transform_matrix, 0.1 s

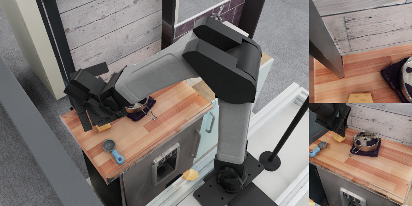R 347 160 43, 65 -12 -75, -18 -98 0, 70. Camera -122 342 706, 50 -39 -77, -62 -78 0
matrix: 0.738 -0.182 0.650 0.347 -0.140 -0.983 -0.117 0.160 0.660 -0.004 -0.751 0.043; gripper: 0.070

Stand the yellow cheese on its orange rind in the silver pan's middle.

matrix: 0.749 -0.159 0.643 0.351 -0.115 -0.987 -0.111 0.160 0.653 0.009 -0.758 0.034; gripper: 0.069
